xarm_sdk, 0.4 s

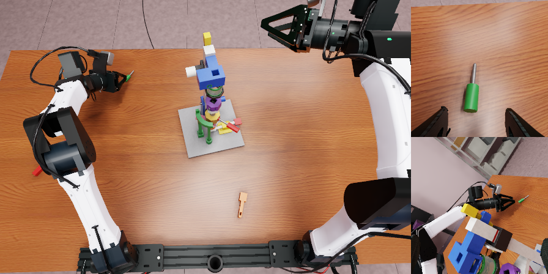R 461 -116 407, 39 90 -22, 51 -41 -76, 91. L 604 337 54, 66 -40 -64, -35 -91 22, 45. Camera 58 35 795, 37 -1 -93, -2 -100 1
right.set_servo_cartesian([461.5, -116.4, 407.2, -106.2, -38.0, -13.1])
right.set_gripper_position(847)
left.set_servo_cartesian([603.8, 336.7, 54.1, 161.2, -47.6, -7.0])
left.set_gripper_position(418)

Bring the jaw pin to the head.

right.set_servo_cartesian([461.6, -116.4, 407.4, -106.3, -38.0, -13.1])
left.set_servo_cartesian([607.4, 337.5, 51.8, 161.2, -48.9, -7.5])
left.set_gripper_position(421)
